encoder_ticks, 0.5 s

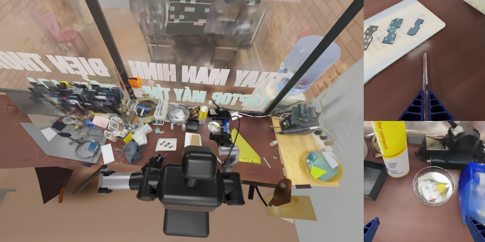R joints -10 -7 -8 -137 -15 87 -94, 435 -228 188, 79 12 -61, 14 -99 0, 103. L joints 1 79 -66 -120 -79 29 -30, 238 225 22, 68 -46 -57, -59 -81 -4, 6. Camera -87 39 1345, 47 3 -88, 5 -100 0
1939,1964,1960,487,1879,3034,982,103,2063,2948,1298,686,1155,2384,1703,6

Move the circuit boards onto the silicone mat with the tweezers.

1939,1964,1960,487,1879,3034,982,103,2061,2926,1301,733,1095,2368,1618,5
